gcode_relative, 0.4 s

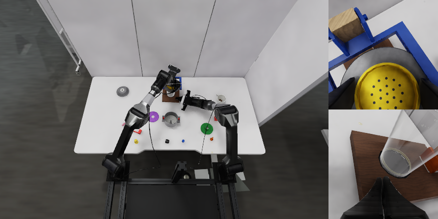R 486 -43 28, 45 80 -41, 87 -28 40, 0. L 531 -2 144, 45 -24 -86, -52 -85 -3, 72. Camera -151 46 1043, 47 0 -88, 2 -100 1

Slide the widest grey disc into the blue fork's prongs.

T2 G91 G1 X4.8 Y-0.3 Z3.1 A0.1 B-1.0 C0.3 S30.3
